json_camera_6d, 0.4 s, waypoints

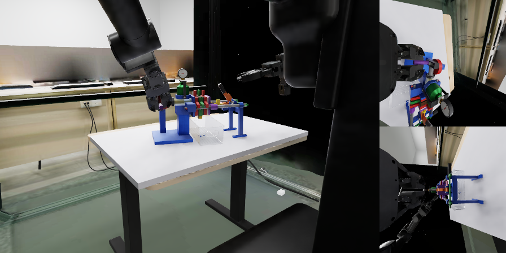R 212 -197 1012, -94 31 -12, 21 25 -94, 7. L -110 -77 928, 2 45 89, 94 -31 13, 15. Camera 313, 0 -96 -26
{"right": {"position": [0.212, -0.197, 1.012], "rotation": [0.265, 0.915, 0.305, 0.209, 0.254, -0.944], "gripper": 0.007}, "left": {"position": [-0.110, -0.077, 0.928], "rotation": [-0.335, -0.840, 0.427, 0.942, -0.308, 0.135], "gripper": 0.015}}

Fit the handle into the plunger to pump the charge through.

{"right": {"position": [0.212, -0.198, 1.012], "rotation": [0.264, 0.915, 0.305, 0.210, 0.254, -0.944], "gripper": 0.007}, "left": {"position": [-0.116, -0.087, 0.924], "rotation": [-0.336, -0.841, 0.424, 0.941, -0.312, 0.129], "gripper": 0.009}}
